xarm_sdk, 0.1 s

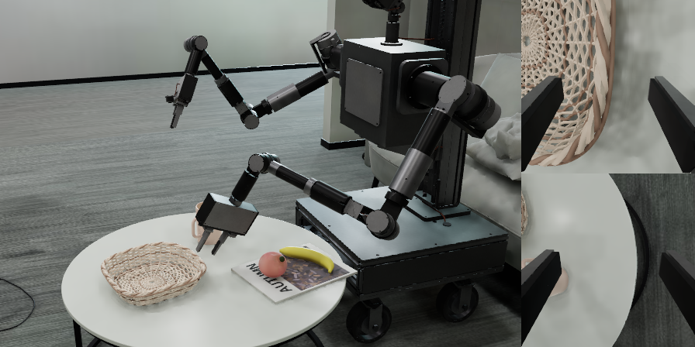R 626 -322 319, 41 27 -87, -5 -95 -32, 50. L 649 165 85, 46 -17 -87, -88 -19 -43, 45. Camera 1035 1678 878, -32 -88 -34, -94 34 0
right.set_servo_cartesian([626.2, -321.9, 318.9, -159.8, -22.2, -10.9])
right.set_gripper_position(522)
left.set_servo_cartesian([649.0, 164.6, 84.7, -153.8, -13.5, -84.5])
left.set_gripper_position(466)

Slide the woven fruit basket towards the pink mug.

right.set_servo_cartesian([624.5, -318.4, 315.6, -160.0, -21.9, -10.8])
right.set_gripper_position(515)
left.set_servo_cartesian([654.1, 162.6, 74.4, -153.8, -13.5, -84.5])
left.set_gripper_position(375)
